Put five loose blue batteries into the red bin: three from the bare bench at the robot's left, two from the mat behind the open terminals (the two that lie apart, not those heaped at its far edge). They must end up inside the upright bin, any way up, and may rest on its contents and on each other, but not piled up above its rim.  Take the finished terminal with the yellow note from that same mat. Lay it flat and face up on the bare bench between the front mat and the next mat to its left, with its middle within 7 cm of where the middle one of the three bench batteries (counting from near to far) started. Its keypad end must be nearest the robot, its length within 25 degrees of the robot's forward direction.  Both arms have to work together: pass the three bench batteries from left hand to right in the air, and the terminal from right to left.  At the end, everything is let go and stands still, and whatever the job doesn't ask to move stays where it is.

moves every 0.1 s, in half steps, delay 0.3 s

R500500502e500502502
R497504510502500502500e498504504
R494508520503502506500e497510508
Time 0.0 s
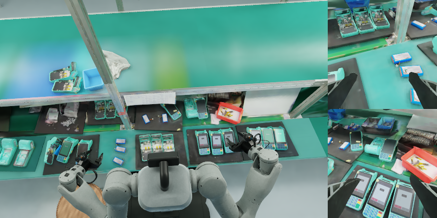C561 R596771352466559573591503541082e584773244 L392802341526558577595498470082e434785241

R493512530505502510500e495516514
R489516539507502515500e492520519
R484522551509504517500e490524523
R479526558510504519500e485528529
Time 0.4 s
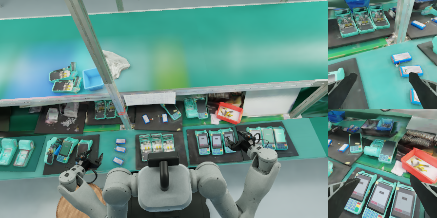C561 R595772354465557574592504540082e584774246 L392802341526558577595498470082e434785241

R470528566508504521500e485532535
R463530575508504523500e484532541
R451530582508504525500e484532545
R440534587506504525500e482532549
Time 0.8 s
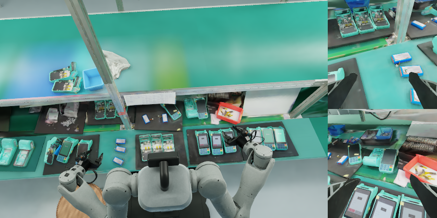C561 R592777365462548579592513537082e582779251 L392802341526558577595498470082e434785241

R428536590504502524500e479532554
R416536593502500526500e479532558
R399534596500500526500e477528562
R386534595496498524500e476526566
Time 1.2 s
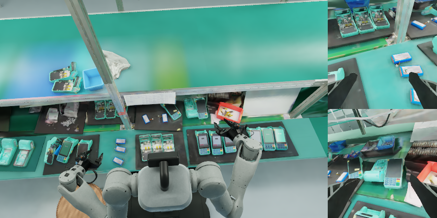C561 R582784383458537583590526534082e578786260 L392802341526558577595498470082e434785241

R370532589494494520500e474522570
R357530582492494517500e474518572
R343528573491492513500e472514572
R334528562489488509500e472510574
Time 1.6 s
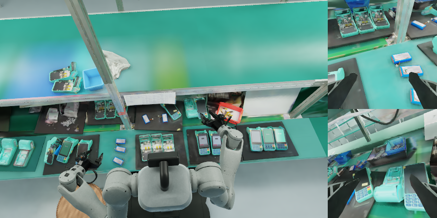C561 R562791402453531583585542533082e574791273 L392802341526558577595498470082e434785241

R331522552488488505500e473506576
R330524538486488499500e474500574
R330522522489486493500e472496572
R337524508489484487500e472492570
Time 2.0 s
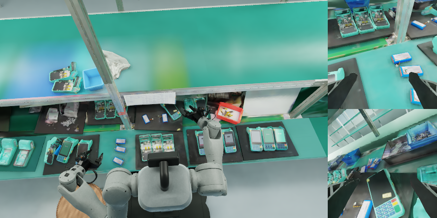C561 R531798417447533578579551533082e568794288 L392802341526558577595498470082e434785241

R348526497489484483500e474488568
R362528488492486479500e476484566
R377530480494486475500e477482560
R396532475494488473500e477480558
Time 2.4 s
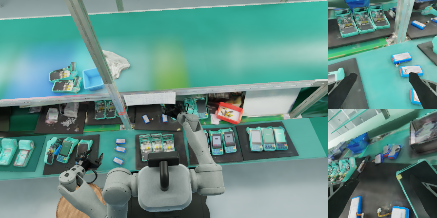C561 R498803421443544570580549535082e563793302 L392802341526558577595498470082e434785241

R414532475496490472500e479478554
R432532474501490468500e480478548
R448530477503492468500e482478545
R462528479503494470500e485478539
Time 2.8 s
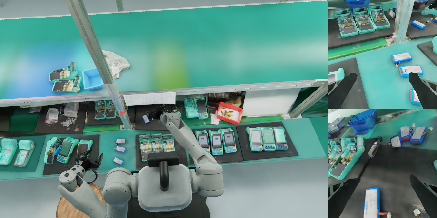C561 R475810417447557563585536539082e558789314 L392802341526558577595498470082e434785241

R473524484504494472500e487480535
R483520489506496476500e489482529
R491518493506498478500e490484523
R495514494504498482500e492486519
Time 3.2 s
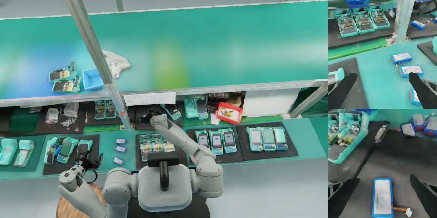C561 R465817412458567561589516543082e554785323 L392802341526558577595498470082e434785241

R496508496503498488500e495490514
R500504498503498492500e497494508
Re500498504
hold
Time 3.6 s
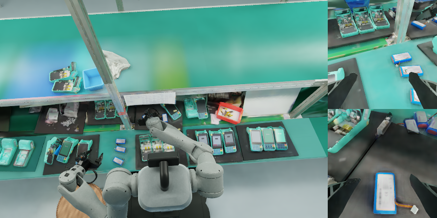C561 R463820411467570563589502545082e552782328 L392802341526558577595498470082e434785241

hold
hold
hold
R500510502500500500475
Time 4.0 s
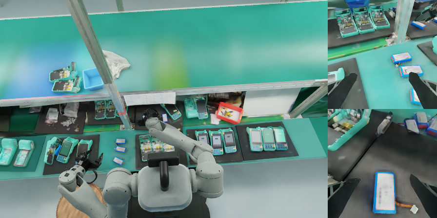C561 R463820410468571563589500545082e552781328 L392802341526558577595498470082e434785241

R500520502500500500475
R500524500500500500487
R502524500
R502526498
R502526498e503494506
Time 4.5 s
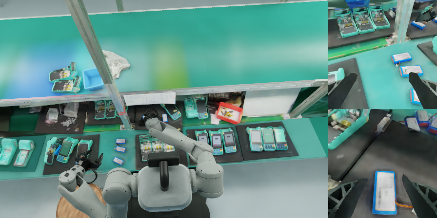C561 R463822411468570563589500545059e552781328 L392802341526558577595498470082e434785241

R500526498e503494508
R502522502500502498500
R502512502500502500464
R500504500500500500464
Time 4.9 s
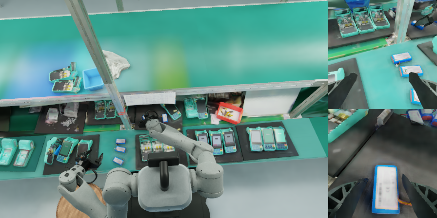C561 R463827411468570563589500545058e553781329 L392802341526558577595498470082e434785241

R500502500500500500478
R500502498500500500485
R500502498500500500485
R500502498500500500485
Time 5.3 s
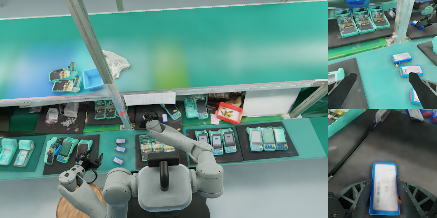C561 R463829411469570564590500544037e553781329 L392802341526558577595498470082e434785241

R506478497
R513456493
R537436485
R563432473
R577434466e584488485
R577432464e587478489
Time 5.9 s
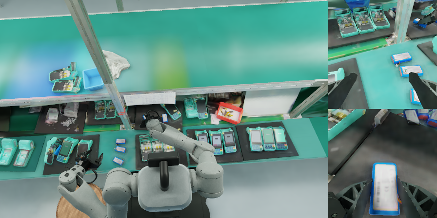C561 R466824409469571563590500544037e556781328 L392802341526558577595498470082e434785241

R579432467
R577432464
R575436464
R575438466e586448485
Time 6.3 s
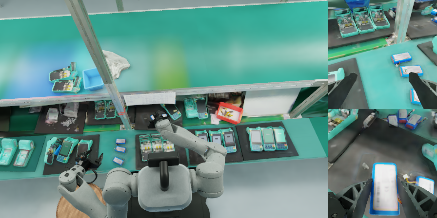C561 R482812402469571563590500544037e572779325 L392802341526558577595498470082e434785241

R560450475e575444494
R546458484
R519476490
R506488501
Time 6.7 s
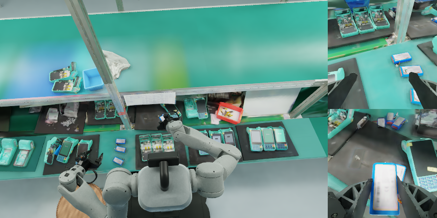C561 R498801394469571563590501544037e587773320 L392802341526558577595498470082e434785241

R498496500
hold
hold
hold
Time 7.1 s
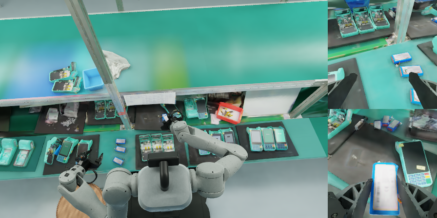C561 R502797393469571564590500544037e593768319 L392802341526558577595498470082e434785241

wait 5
R513504511498504502490e502500496
R547514536496516504490e509502487
R599530569494532505490e516502473
R649542591491544509490e525502460
R696550599493554511490e530500450
R739552593495560510490e533496445
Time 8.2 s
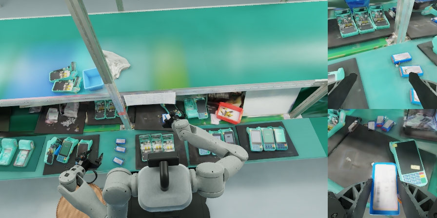C561 R508799398472571564593503537037e594769317 L392802341526558577595498470082e434785241

R765548573495562508490e531492444
R775536550499560506490e531488446
R765524525504554504490e528484450
R735516502504546502490e524484458
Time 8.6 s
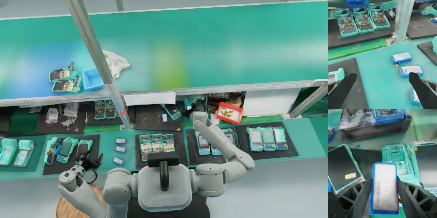C561 R549808417491572569599512500037e600768307 L392802341526558577595498470082e434785241

R683506492504536500490e517486469
R611502491502522498490e510490483
R545500496500508500490e504496494
R510500499
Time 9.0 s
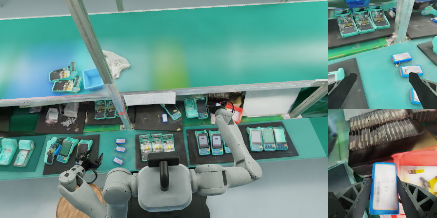C561 R599812422514570570593516466037e605766298 L392802341526558577595498470082e434785241

hold
hold
hold
hold
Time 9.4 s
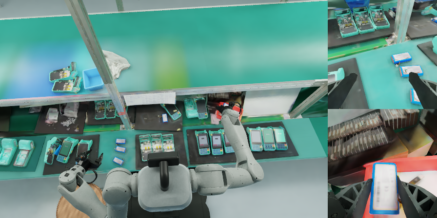C561 R608812421518570569590516460037e606765296 L392802341526558577595498470082e434785241

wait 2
R500510500
R498520500
R498528498
R498528498
R498526500
R496526500
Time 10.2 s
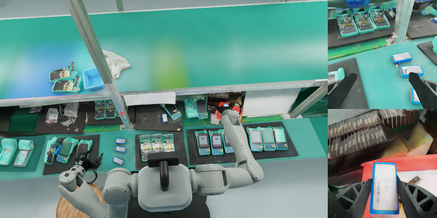C561 R608814421518570569590516460037e606765296 L392802341526558577595498470082e434785241

R498526500
R498524500
R498524500
R496522500
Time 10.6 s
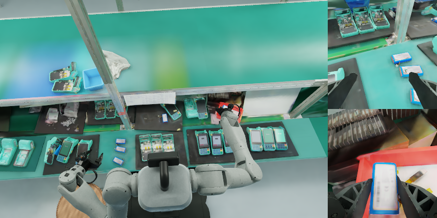C561 R608819421518570569590516460037e605767296 L392802341526558577595498470082e434785241

R498512500500500500514
R498504500500500500507
hold
hold
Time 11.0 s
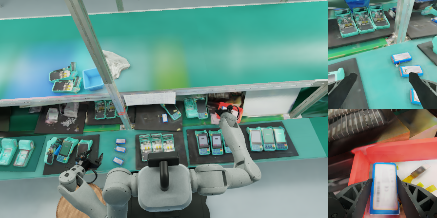C561 R608823421518570569590516460038e604768296 L392802341526558577595498470082e434785241

hold
hold
hold
R496476500
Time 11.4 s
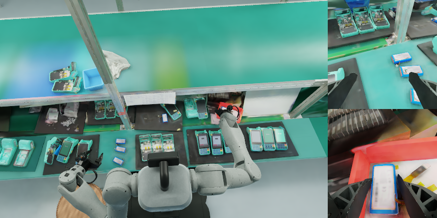C561 R608823421518570569590516460044e604768296 L392802341526558577595498470082e434785241

R494450499
R464428499502500498514
R432424496502500498514
R406430496502496502508
R402432496
R402434496
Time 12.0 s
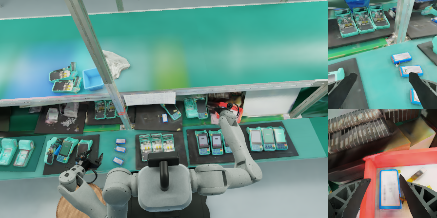C561 R604814420520570568590515458053e604767297 L392802341526558577595498470082e434785241

R398436495
R400436495
R402438496
R422450497
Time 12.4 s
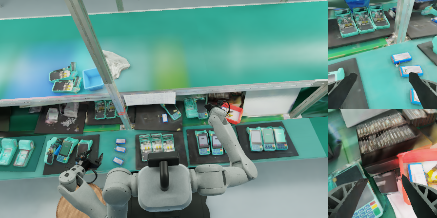C561 R585801418520571568590515459057e600771301 L392802341526558577595498470082e434785241

R440462499
R470480499e498492518
R488492501e509488507
hold
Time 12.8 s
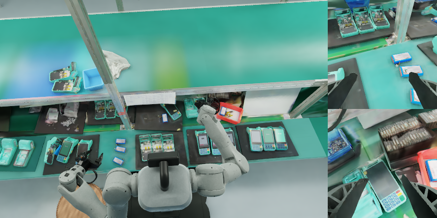C561 R569790416519570568590515459057e594774308 L392802341526558577595498470082e434785241

hold
hold
hold
R474516502498494498500e488508505
